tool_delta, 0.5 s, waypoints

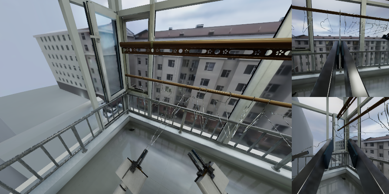R 269 538 315, -51 -42 75, 83 0 56, 28. L 1 579 349, 58 -33 74, 79 1 -62, 2. Base. Camera 508, 0 47 88, 100 0 0

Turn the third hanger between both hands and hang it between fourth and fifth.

R500500500500500500499 L576496679516500506498 B500500500
